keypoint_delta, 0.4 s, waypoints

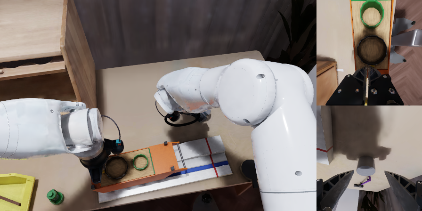R 146 746 476, 40 86 30, -59 -1 81, 79. L -176 702 234, 0 100 -1, 21 0 -98, 0. Camera 817, 0 84 55, 100 0 0

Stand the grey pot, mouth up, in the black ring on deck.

R519525498503500501492502504 L499474505501499501501499501
